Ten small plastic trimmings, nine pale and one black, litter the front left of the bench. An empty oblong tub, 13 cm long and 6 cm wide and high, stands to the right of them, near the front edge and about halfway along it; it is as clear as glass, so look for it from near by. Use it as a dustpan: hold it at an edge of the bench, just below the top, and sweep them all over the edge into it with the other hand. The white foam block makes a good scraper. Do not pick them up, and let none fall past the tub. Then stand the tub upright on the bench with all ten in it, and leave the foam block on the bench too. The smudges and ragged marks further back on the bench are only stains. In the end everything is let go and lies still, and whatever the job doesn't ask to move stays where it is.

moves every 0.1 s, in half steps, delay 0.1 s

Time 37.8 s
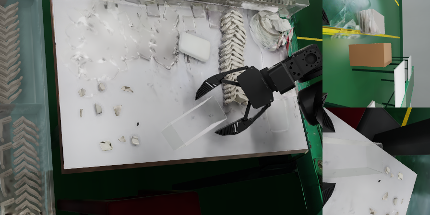C560 R603668305443572460443502582068e623593264 L429631322498528596600501502095e438659202

R500500500500500500460
R500500500500500500460
R500500500500500500460
R500500500500500500460
R500488500
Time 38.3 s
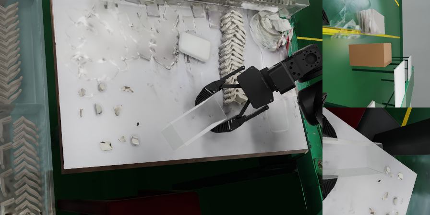C560 R603668305443572460443501582055e623593263 L429631322498528596600501502095e438659202

R500476500
R500470500
R500470500
R500478500
R499478501
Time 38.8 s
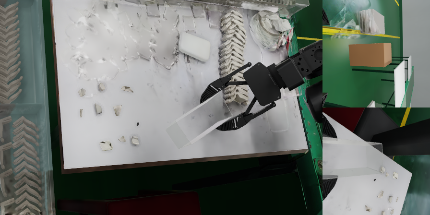C560 R603662305443572460443502582055e625589261 L429631322498528596600501502095e438659202

R499474499
R500470500
R500470500
R499480501e501480499
R499492501e499484504
